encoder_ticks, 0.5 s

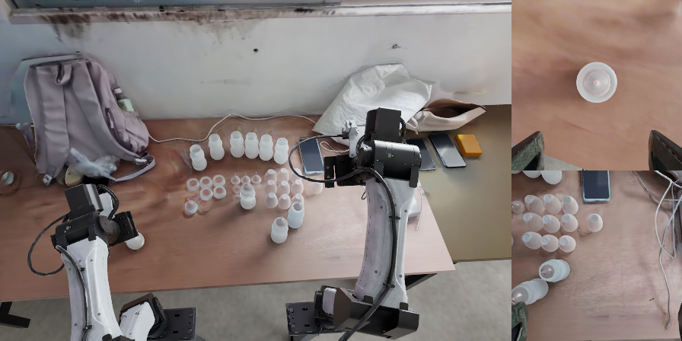R joints -13 76 99 -85 -5 -12, 267 -276 325, 48 -2 -88, 0 -100 2, 98. L joints 22 57 54 -63 0 0, 206 315 178, 37 16 -91, 38 -92 -1, 67. Camera -116 -43 933, 55 -2 -83, -5 -100 -1
1897,2908,3171,1083,1989,1912,98,2299,2696,2663,1332,2044,2048,67

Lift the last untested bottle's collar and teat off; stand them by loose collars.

1897,2908,3171,1083,1989,1912,98,2303,2762,2607,1457,2050,2056,68
